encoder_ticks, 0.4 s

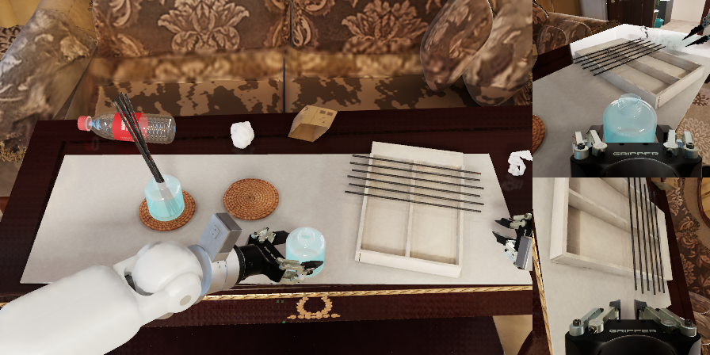R joints 3 19 -42 89 9 -16 -30, 674 -384 55, 77 16 -62, 64 -19 74, 17. L joints -16 -52 64 -88 -79 17 3, 643 -51 36, 51 -70 -49, -81 -59 0, 68. Camera 8 -3 886, 69 2 -72, 1 -100 -2
2086,2265,1570,3063,2150,1872,1706,17,1864,1456,2778,1046,1146,2247,2078,68

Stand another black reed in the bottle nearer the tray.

2102,2291,1565,3039,2118,1880,1697,16,1866,1456,2779,1046,1147,2246,2078,58
